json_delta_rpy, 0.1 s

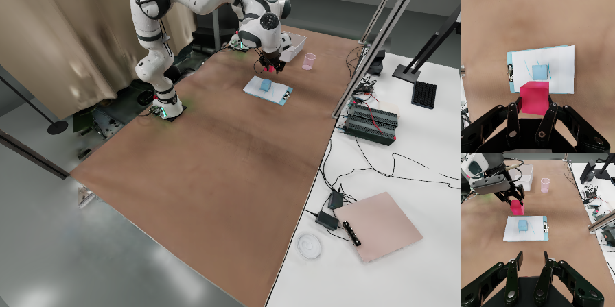R 559 -200 309, -2 53 -85, 100 3 -1, 52. L 446 86 187, 17 -4 -98, -99 2 -17, 59. Camera 857 -1151 898, -30 48 -82, 86 51 -1

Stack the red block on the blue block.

{"right": {"grip": 0.60}, "left": {"position": {"x": 0.4, "y": -10.5, "z": -1.3}, "rotation": {"roll": 0.0, "pitch": 0.1, "yaw": 0.2}, "grip": 0.21}}
